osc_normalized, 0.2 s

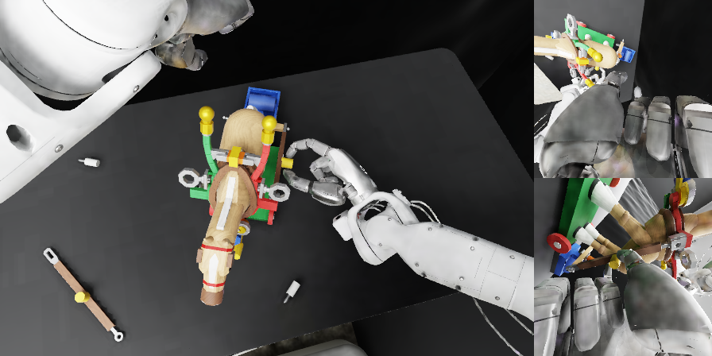R 498 -56 113, 38 88 -28, -92 40 1, 25, tips -40 -84 193, -37 -114 194, -18 -80 94, 2 -81 88, 23 -81 82. L 572 40 386, 41 12 -90, 63 -75 19, 32, tips -41 80 195, -40 120 196, -17 77 97, 3 78 91, 24 78 85. Camera 265 36 727, 33 -7 -94, -21 -98 0

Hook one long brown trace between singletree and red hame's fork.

[-0.001, 0.003, 0.004, 0.000, 0.000, 0.000, 0.39, -0.003, 0.006, 0.002, -0.002, -0.006, 0.002, 0.000, 0.000, 0.000, 0.000, 0.000, 0.000, 0.000, 0.000, 0.000, 0.000, 0.000, 0.000, 0.000, 0.000, 0.000, 0.31, 0.000, 0.000, 0.000, 0.000, 0.000, 0.000, 0.000, 0.000, 0.000, 0.000, 0.000, 0.000, 0.000, 0.000, 0.000]
